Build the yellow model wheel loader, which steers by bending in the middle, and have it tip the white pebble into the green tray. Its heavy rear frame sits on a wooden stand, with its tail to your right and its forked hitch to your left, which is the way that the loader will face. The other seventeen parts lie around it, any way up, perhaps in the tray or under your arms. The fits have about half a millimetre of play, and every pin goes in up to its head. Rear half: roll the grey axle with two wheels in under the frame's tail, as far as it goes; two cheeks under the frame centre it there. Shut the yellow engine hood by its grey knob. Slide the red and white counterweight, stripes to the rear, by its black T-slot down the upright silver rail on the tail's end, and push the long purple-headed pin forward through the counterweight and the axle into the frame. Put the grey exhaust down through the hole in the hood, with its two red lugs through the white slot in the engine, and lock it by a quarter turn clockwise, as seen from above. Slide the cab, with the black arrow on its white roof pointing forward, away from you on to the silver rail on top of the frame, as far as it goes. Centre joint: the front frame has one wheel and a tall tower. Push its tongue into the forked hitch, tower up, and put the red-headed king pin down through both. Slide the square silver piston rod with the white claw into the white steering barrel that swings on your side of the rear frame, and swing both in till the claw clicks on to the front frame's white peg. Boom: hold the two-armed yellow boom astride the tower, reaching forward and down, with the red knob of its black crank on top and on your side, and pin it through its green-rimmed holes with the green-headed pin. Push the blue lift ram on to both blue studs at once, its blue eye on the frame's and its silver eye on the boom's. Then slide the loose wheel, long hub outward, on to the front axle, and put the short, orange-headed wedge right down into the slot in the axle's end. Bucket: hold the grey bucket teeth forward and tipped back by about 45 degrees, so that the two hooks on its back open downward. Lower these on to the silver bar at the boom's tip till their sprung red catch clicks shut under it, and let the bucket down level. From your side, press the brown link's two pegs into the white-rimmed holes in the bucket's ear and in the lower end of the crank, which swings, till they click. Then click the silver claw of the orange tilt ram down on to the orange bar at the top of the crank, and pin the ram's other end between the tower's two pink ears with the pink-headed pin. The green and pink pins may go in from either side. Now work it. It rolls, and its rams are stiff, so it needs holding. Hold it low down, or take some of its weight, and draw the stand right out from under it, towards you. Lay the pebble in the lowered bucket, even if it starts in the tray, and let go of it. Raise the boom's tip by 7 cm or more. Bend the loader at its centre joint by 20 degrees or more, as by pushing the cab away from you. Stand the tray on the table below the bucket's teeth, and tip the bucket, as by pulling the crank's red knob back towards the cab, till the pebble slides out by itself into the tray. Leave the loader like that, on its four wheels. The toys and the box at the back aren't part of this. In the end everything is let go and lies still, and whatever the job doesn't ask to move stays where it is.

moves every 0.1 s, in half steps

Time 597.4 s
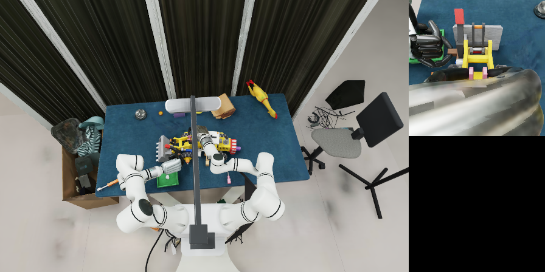C563 R478800399428570495492499600024e566760342 L457827380501573568600496503015e424742342

L501504490
L501504492
L500502496
L500502496
L500502496
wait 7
L502502502500498500490
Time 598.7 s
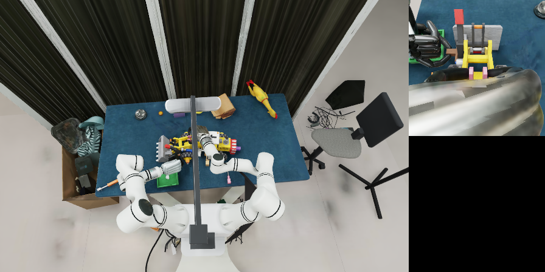C563 R478800399428570495492499600024e566760342 L457827379501573568600496503015e424743342

L501502506
L501500510
L499500510
L499500512
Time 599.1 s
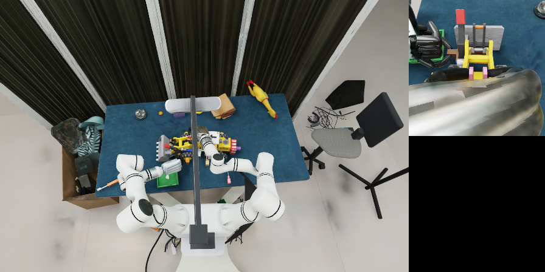C563 R478800399428570495492499600024e566760342 L457827380501574568600496504015e424743342

L499500512
L497500514
L497500514
L497500512
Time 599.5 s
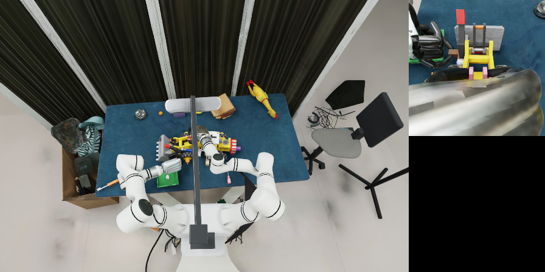C563 R478800399428569495492499600024e566760342 L457827381501574568600496503015e424743342

L497500510
L497500512
L497500512
L497500510
